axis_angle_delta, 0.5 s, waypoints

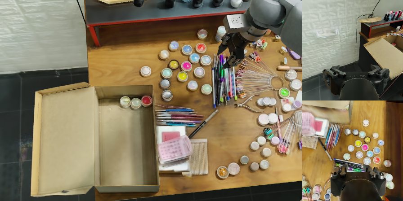R 538 -244 145, 1 24 -97, 100 0 1, 50. L 296 595 266, 72 -37 -59, -46 -89 -1, 102. Camera 94 63 1201, 32 -6 -95, -18 -98 0

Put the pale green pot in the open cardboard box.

right position: -3.9 3.4 -9.8; rotation: 0.00 1.00 -0.02 0.6; gripper: 4.8
